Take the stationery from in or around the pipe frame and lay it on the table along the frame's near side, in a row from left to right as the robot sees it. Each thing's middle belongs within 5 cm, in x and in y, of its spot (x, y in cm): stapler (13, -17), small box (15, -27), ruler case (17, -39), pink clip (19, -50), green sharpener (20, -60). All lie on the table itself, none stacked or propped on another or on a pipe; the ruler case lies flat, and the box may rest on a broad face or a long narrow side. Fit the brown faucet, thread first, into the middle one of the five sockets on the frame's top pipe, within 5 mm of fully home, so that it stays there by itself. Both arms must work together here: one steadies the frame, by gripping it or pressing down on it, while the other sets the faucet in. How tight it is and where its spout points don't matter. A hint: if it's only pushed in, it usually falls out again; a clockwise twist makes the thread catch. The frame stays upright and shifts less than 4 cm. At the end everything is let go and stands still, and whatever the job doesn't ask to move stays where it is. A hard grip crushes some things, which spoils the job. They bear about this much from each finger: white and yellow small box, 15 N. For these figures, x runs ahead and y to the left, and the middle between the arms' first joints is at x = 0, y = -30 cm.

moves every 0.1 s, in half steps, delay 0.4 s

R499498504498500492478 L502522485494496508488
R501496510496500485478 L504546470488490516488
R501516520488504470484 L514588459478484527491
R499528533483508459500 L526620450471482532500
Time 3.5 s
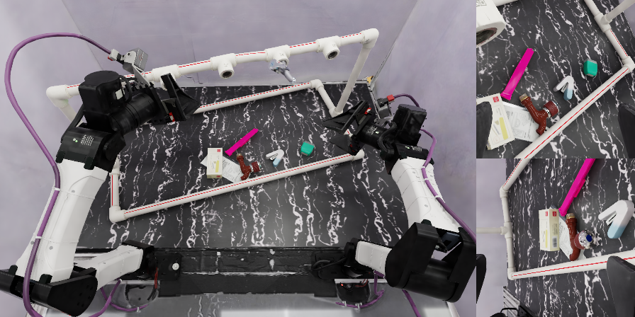C560 R564658367441537572552586499092 L467623362551529581580450468092

R498548538474510451500 L529652461466478542500
R502564539469514444500 L525672477462474550500
R511572541466518441500 L514678498460472552500
R515572540465520439500 L506680513458470553500
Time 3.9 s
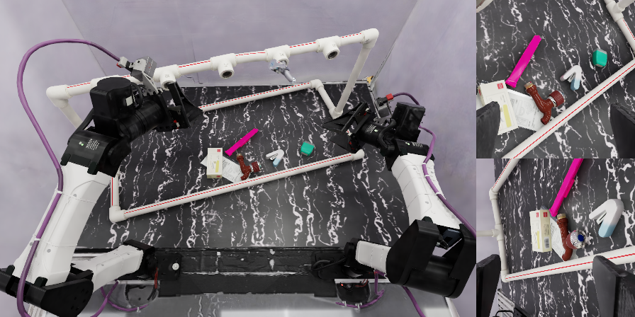C560 R565660368445543571557582494070 L470630358547537580584454472081

R518568537465522439500 L488656540462468545500
R519564539466526441500 L481628559465468538500
R520562536466526441500 L486620570461474533500
R520562536467526440500 L499610573455482526500
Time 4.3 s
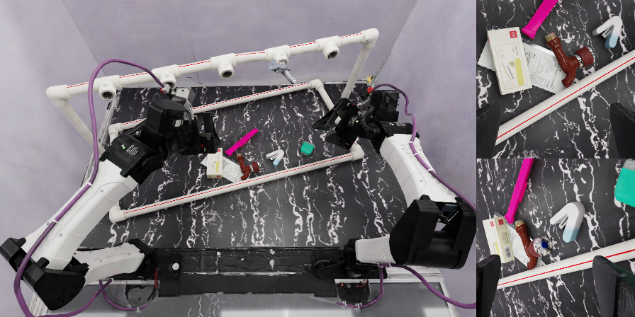C560 R562670374461566564574564479070 L478654353532562572594470484081

R521562532467524440500 L497600565460488521500
R522562529469524440500 L495594549463494518500
R519558532481520451500 L493578519476498511500
R516552535492518461500 L493562506487500506500
